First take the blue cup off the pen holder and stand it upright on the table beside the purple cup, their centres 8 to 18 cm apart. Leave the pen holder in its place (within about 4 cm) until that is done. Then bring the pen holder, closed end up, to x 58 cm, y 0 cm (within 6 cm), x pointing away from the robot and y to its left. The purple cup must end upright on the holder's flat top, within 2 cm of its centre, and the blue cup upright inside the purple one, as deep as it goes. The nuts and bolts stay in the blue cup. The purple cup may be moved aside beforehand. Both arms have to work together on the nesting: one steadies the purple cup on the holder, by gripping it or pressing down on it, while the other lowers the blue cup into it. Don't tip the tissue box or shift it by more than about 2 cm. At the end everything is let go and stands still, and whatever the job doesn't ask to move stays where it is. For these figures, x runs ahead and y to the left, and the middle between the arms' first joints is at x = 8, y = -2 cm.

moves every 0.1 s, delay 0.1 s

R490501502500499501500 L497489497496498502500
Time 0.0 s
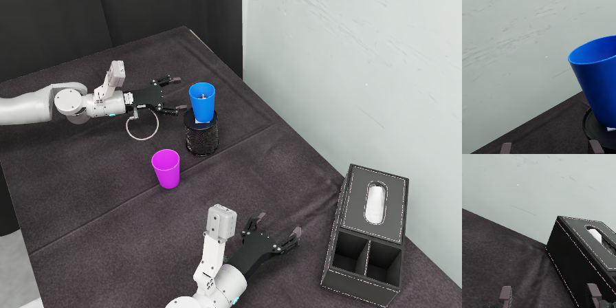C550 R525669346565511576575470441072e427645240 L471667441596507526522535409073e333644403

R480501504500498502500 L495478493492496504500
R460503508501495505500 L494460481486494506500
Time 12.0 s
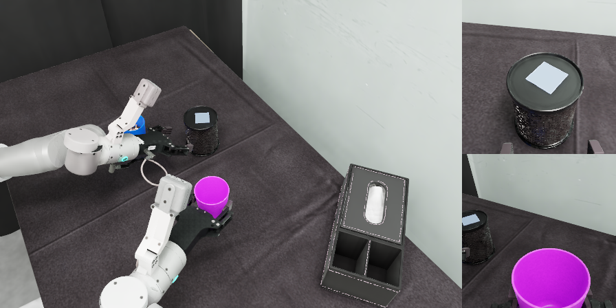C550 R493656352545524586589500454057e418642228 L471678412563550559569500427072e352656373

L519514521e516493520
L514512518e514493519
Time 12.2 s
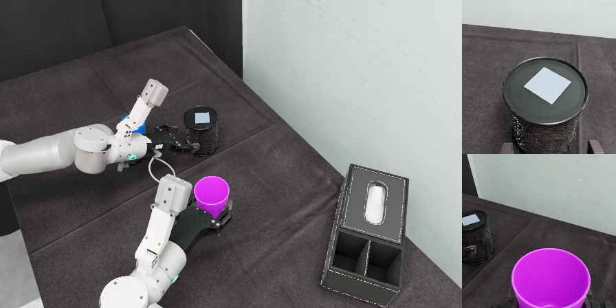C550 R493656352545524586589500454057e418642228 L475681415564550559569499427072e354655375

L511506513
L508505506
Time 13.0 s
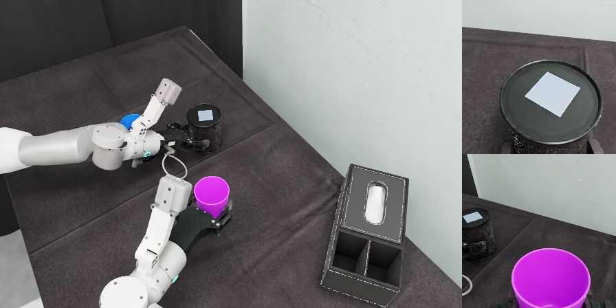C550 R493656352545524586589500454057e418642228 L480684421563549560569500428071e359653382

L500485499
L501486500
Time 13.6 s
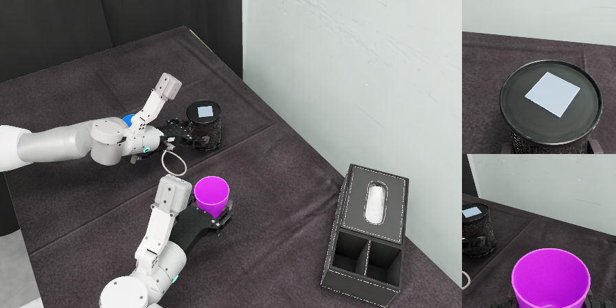C550 R493656352545524586589500454057e418642228 L480681421563550560569500428071e360653382

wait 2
L497500489500505500490
L495500478500510500490
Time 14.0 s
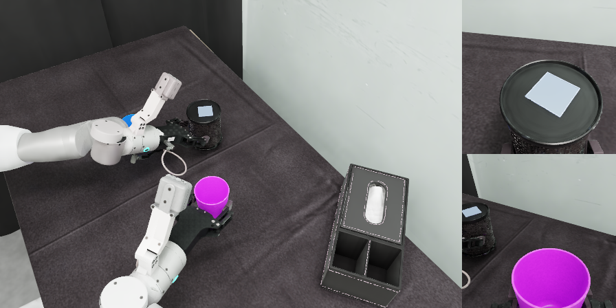C550 R493656352545524586589500454057e418642228 L479680420564549559568500426071e358653383

L490502460500517500490
L487503449499522500490
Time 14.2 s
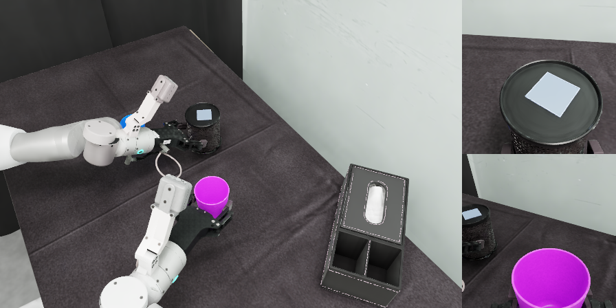C550 R493656352545524586589500454057e418642228 L478680415569549554562500421071e355653384

L485504443499524501490
L484503443500524501490
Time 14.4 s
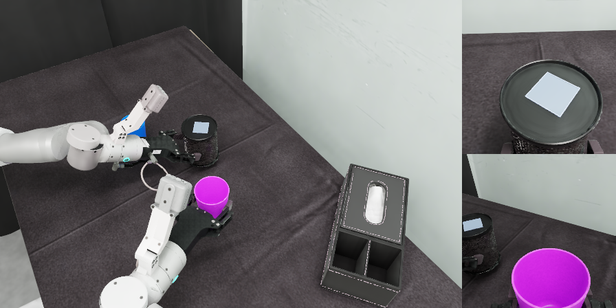C550 R493656352545524586589500454057e418642228 L476680405576549542548499412071e348653387

L485503444500524500490
L485504448500523500490
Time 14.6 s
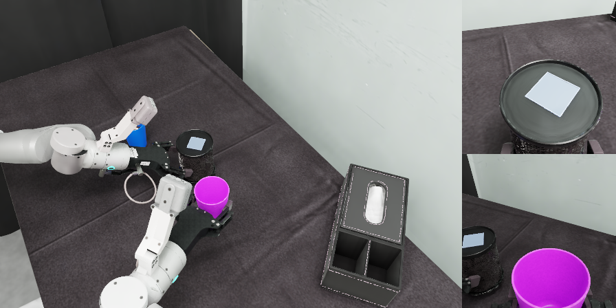C550 R493656352545524586589500454057e418642228 L473680393582550528533499406071e342652390

L490509466501515501490
L494515483501507501490
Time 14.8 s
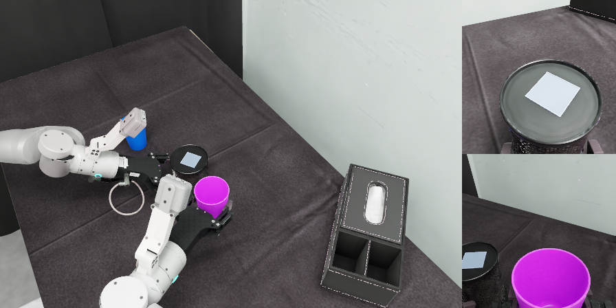C550 R493656352545524586589500454057e418642228 L470682383586550515517500401071e338650394

L498512493500503500514
L498508497
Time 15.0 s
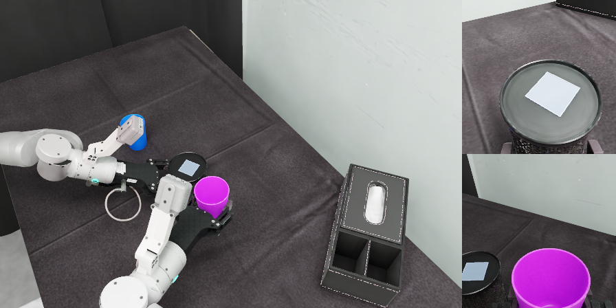C550 R493656352545524586589500454057e418642228 L470683381586549513515500401071e338650394

L490498497
L480492496
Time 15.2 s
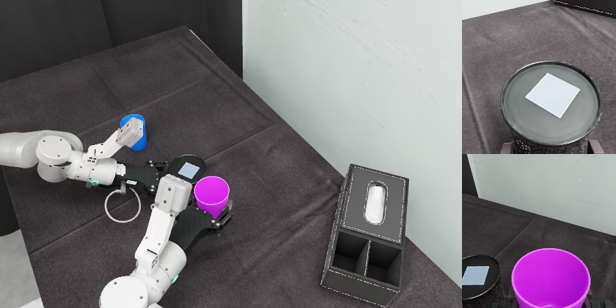C550 R493656352545524586589500454057e418642228 L469684381586549513515500401072e337650394

L464485504
L453481514
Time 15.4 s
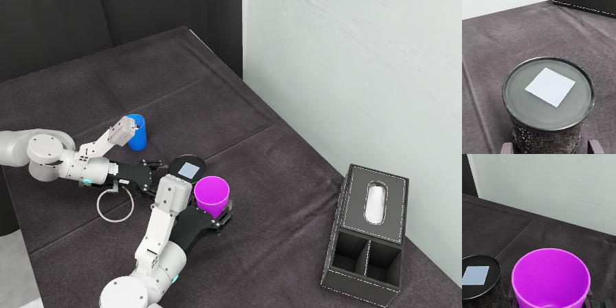C550 R493656352545524586589500454057e418642228 L465681381586549512514500401072e332648396

L448482530
L448485540500499500500
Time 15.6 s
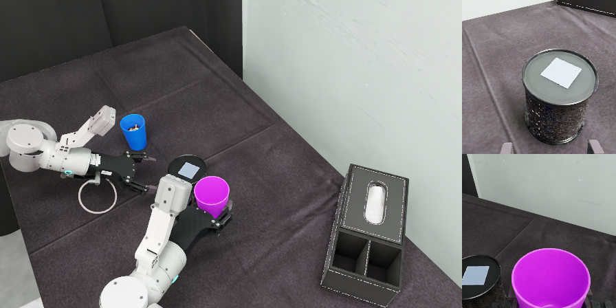C550 R493656352545524586589500454057e418642228 L455677385586549512514499401072e323644399

L449489549501495499500
L450493551502492498500
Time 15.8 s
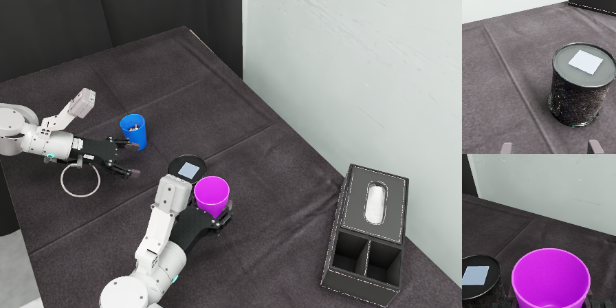C550 R493656352545524586589500454057e418642228 L446673394587548514516499401072e313635404

L453498550502490498500
L456502549502488497500
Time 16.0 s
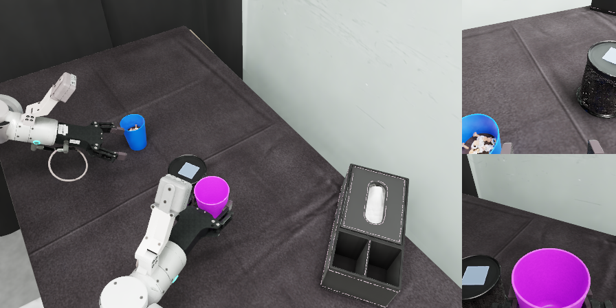C550 R493656352545524586589500454057e418642228 L437671404587545520523499403072e304626407

L467504537501490498500
L477506525500493499500
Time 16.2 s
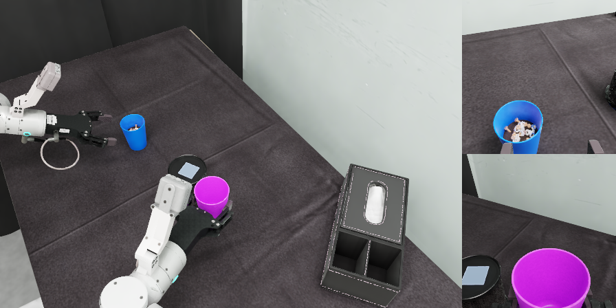C550 R493656352545524586589500454057e418642228 L429670414586542527530500405072e298619409

L488505513500497500500
L494505505
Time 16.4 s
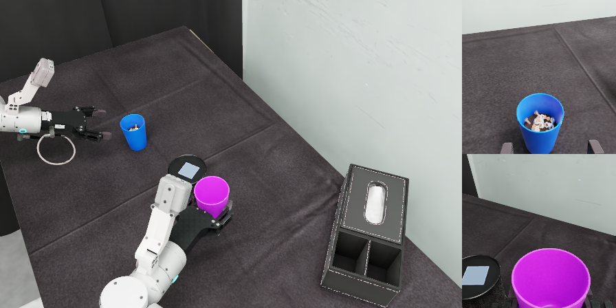C550 R493656352545524586589500454057e418642228 L426671418586542531534499406072e296616409

L498503501
L499502500
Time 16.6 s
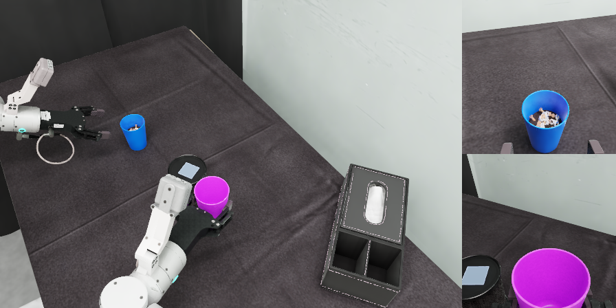C550 R493656352545524586589500454057e418642228 L425671418585542531534500406072e296615409

L499502500
L499502500
hold
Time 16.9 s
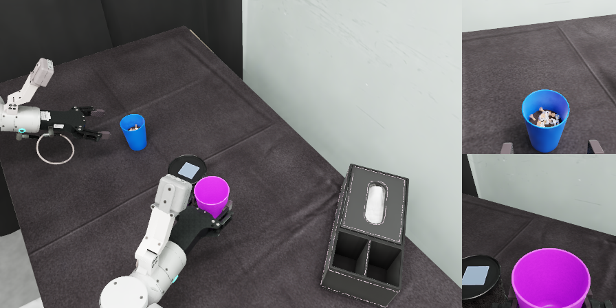C550 R493656352545524586589500454057e418642228 L425672418585542531534500406072e296615409

hold
hold
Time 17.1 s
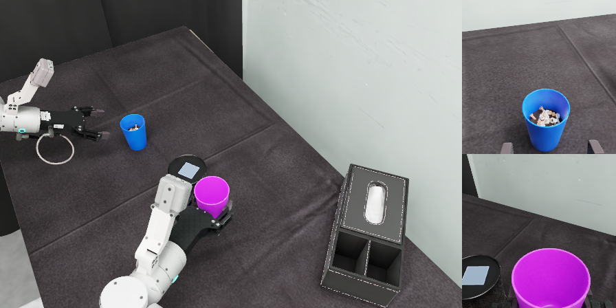C550 R493656352545524586589500454057e418642228 L425672418585542531534500406072e296615409

hold
R496500510500498500490 L507504503
R491500519500497500490 L515508506
R484499533500494500490 L524510510
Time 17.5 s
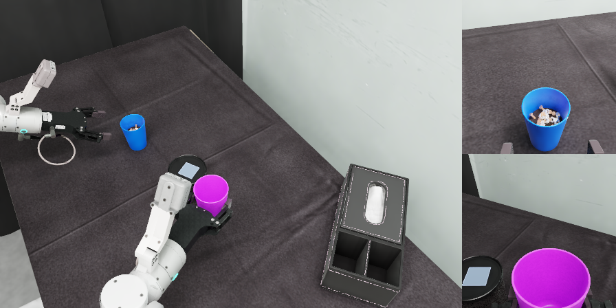C550 R492656354544524587589500455057e419643230 L426673419585543531534500406072e297617408

R479499543501491500490 L530512512
R477498549501490500490 L529511512
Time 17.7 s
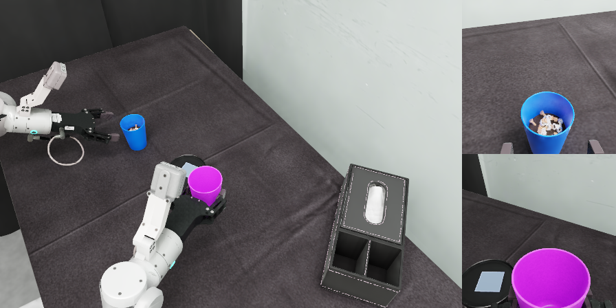C550 R488656361540524589591500459057e421645234 L431676421585543531534500406072e300622407

R477498550500490500490 L526508510
R478500547500491500490 L520505508
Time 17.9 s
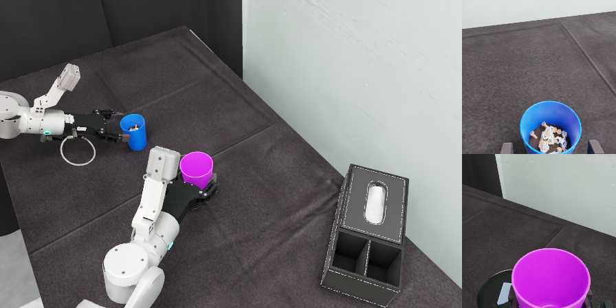C550 R484656371533524591594500466057e423646240 L436679423585543531534500406072e304628407

R480502542500492500490 L515504506
R488509526500495500490 L509501503501500500472
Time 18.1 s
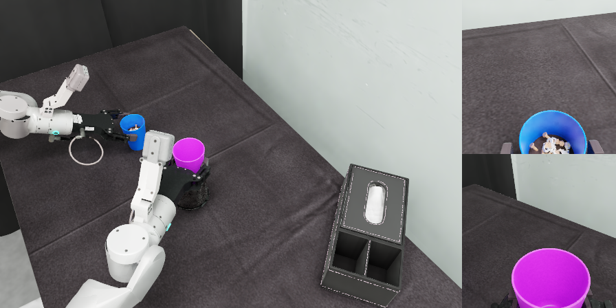C550 R480656379528524593596500471057e425648246 L440680424585543531534499406072e307630406

R495512513 L505500501501500500472
R499510504 L502499500501500499481
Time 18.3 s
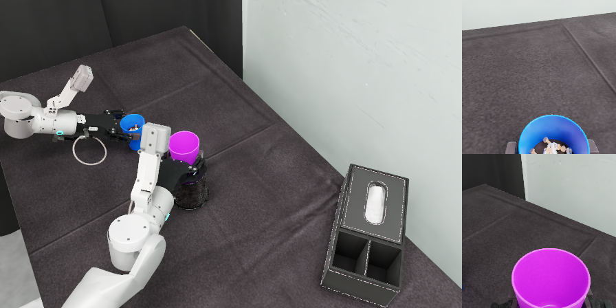C550 R478658384525524594597500474057e426648249 L441681425585543531534500406061e308631406

R498504502 L501499500501500499487
R499502501 L502488499500500500487
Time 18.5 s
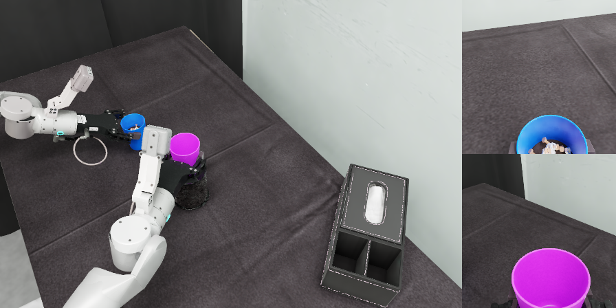C550 R478659384525524594597500474057e426649249 L441681425585542531534500406058e309632406

R499502501 L503478497500500500487
R499502501 L510457492
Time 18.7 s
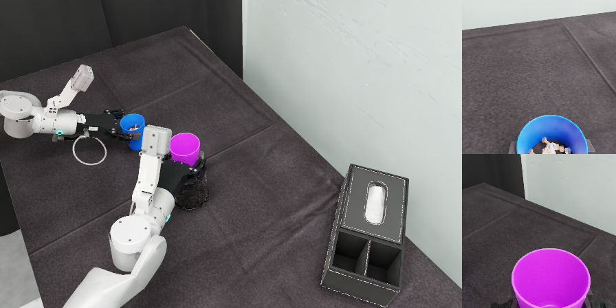C550 R478659384525524594597500474057e426649249 L441679424585543531534500406058e309631406

R499502501 L515443487
R499502500 L521430482501500497490
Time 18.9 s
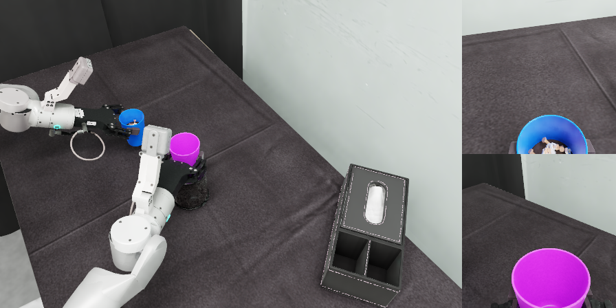C550 R478659384525524594597500474057e426649250 L442672422584545531535500406058e309631407

R499502500 L522427481501500497490
R499502500 L527430475501503497490
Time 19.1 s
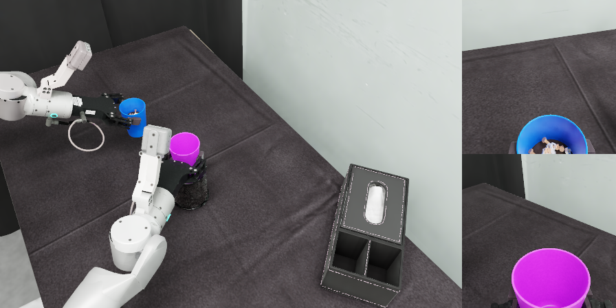C550 R478659384525524594597500474057e426649250 L445660419583545531535500406058e313632408

L530433473501505496490
L535444466501510496490
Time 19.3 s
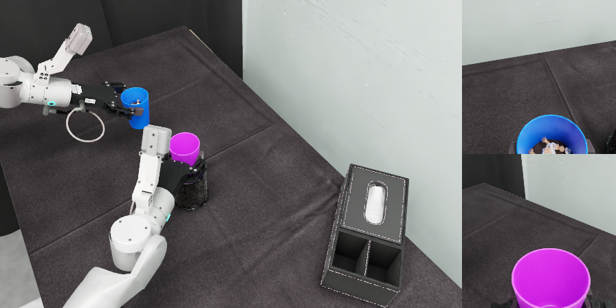C550 R478659384525524594597500474057e426649250 L450649414584545530533500406058e319635409

L538454461501514497490
L541467457501517497490
